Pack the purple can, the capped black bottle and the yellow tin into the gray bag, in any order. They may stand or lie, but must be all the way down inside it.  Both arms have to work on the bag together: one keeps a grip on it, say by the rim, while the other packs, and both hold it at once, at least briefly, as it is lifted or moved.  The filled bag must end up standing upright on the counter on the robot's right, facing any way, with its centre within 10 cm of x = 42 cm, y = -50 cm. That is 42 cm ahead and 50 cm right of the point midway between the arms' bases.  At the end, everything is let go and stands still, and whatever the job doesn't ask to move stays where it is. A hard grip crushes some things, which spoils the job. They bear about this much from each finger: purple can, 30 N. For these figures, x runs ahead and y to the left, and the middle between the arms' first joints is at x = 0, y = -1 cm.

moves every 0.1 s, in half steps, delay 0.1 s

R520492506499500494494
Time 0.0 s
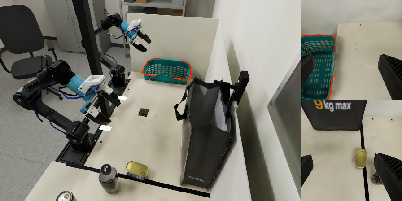C542 R461629372572567482480495402093 L494624513578560480473502404092

R539484511496500491494
R563474512495502483490
R580466505490506480493
R579466507492506479500
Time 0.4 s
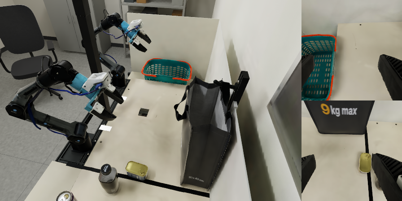C542 R468627376576562483482495402082 L494624513578560480473502404092

R582464512492502479493
R585462516491502477493
R585458518491500477500
R587456520491500475493
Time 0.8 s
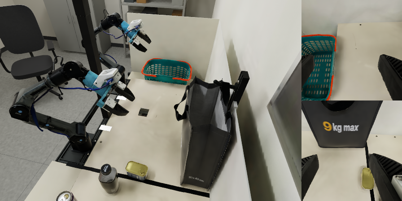C542 R480623378581555480480493402075 L494624513578560480473502404092

R588454522491498475494
R585454520491500475500
R588454524491498475493
R586454524491498475493
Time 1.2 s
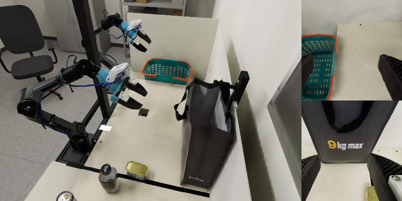C542 R494618381586545477479491403067 L494624513578560480473502404092

R582460523491498477500
R558464517494498481500
R550468515495498483494
R545470514493498485494
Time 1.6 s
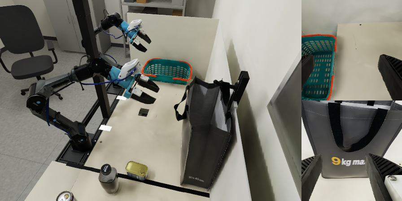C542 R504615384590537476478490403061 L494624513578560480473502404092

R543472514493498487500
R539476513494498489500
R533478512496498489500
R528480509496498491500
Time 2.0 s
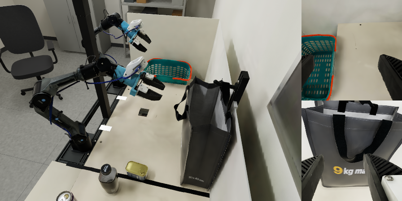C542 R510613386592532476478489403058 L494624513578560480473502404092

R524482510496498491500
R524482508496498491500
R524482508497498493500
R522482508495498493500
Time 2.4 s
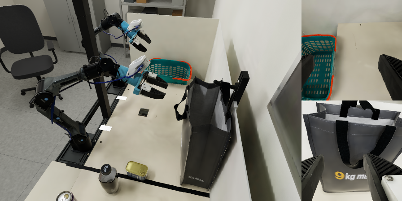C542 R513612387593529476478490403058 L494624513578560480473502404092

R516486507495498495500
R511488504497498494500
R509490502
R507490503
